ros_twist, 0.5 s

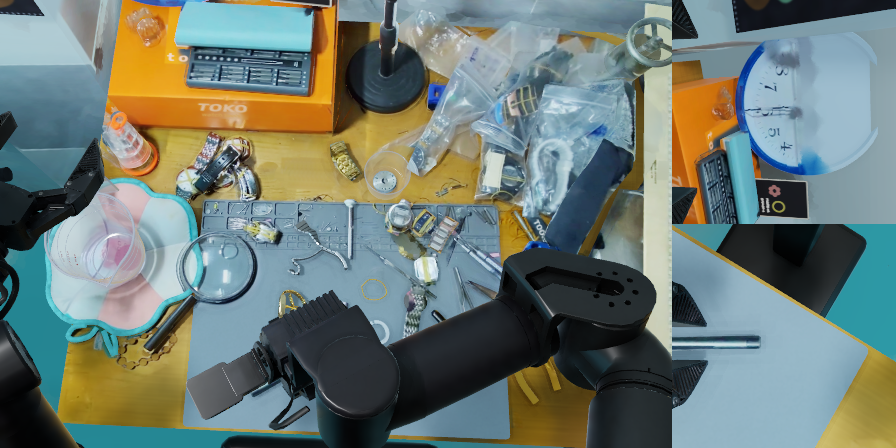R 228 67 36, -8 13 -99, 85 53 0, 26. L 488 340 239, 93 -23 -28, -25 -97 -2, 103. Camera 162 -4 987, 28 2 -96, 6 -100 0

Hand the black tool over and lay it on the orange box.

right_twist: {linear: {x: -0.001, y: 0.001, z: -0.030}, angular: {x: 0.00, y: 0.00, z: 0.00}}
right_gripper: {position: 0.025}
left_twist: {linear: {x: 0.000, y: 0.000, z: 0.000}, angular: {x: 0.00, y: 0.00, z: 0.00}}
left_gripper: {position: 0.103}
